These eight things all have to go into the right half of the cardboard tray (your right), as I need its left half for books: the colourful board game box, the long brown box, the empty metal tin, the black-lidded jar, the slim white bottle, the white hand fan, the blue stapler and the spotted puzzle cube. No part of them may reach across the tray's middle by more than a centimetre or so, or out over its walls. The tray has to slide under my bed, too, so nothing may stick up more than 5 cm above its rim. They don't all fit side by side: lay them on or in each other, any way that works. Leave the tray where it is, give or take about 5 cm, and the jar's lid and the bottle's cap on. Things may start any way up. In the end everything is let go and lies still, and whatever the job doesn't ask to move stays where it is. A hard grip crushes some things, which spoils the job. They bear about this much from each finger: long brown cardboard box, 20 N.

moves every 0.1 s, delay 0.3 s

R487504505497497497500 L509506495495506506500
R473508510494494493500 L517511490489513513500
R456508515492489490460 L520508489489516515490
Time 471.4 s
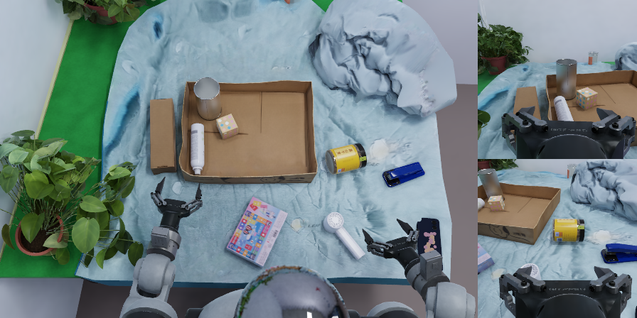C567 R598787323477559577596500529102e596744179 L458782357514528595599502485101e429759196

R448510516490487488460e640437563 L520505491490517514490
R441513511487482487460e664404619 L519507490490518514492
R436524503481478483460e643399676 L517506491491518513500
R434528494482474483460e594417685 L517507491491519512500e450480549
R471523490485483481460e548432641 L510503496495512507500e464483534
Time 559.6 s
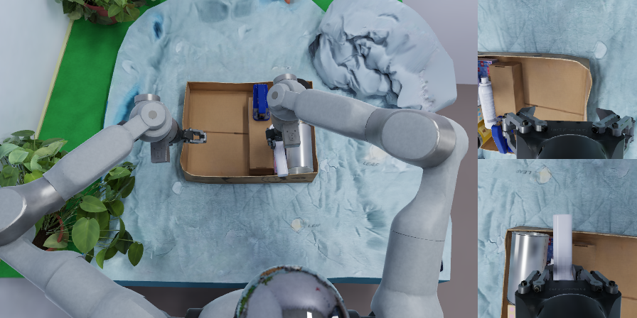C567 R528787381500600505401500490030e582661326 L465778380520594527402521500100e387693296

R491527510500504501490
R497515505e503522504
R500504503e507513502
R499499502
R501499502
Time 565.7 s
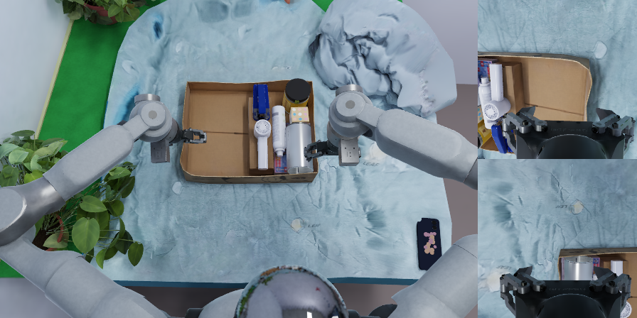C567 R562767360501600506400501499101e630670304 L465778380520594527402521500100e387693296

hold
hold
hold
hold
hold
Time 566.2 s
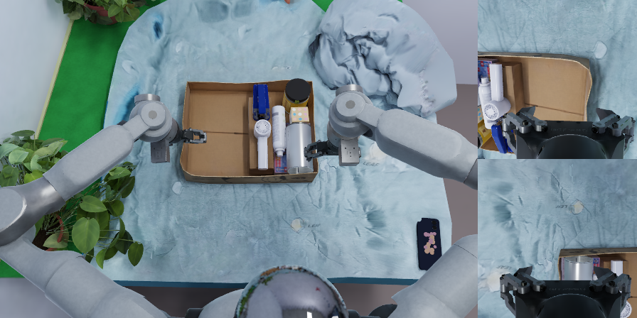C567 R562767360501600506400501499101e630670304 L465778380520594527402521500100e387693296

done
